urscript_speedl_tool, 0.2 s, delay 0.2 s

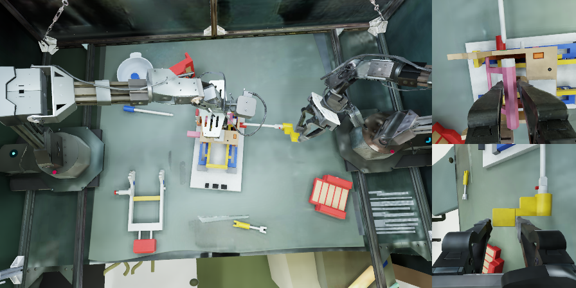R 232 751 224, -42 71 -57, 6 64 76, 30. L 17 756 274, 33 94 4, -11 8 -99, 16. Camera 861, -1 97 26, 100 1 0

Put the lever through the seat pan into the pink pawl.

speedl(in_tool([-0.011, 0.005, 0.000, -0.04, 0.01, -0.03]), a=5) # right
rq_move(255) # right
speedl(in_tool([-0.008, -0.006, 0.027, 0.00, 0.00, 0.00]), a=5) # left
rq_move(255) # left
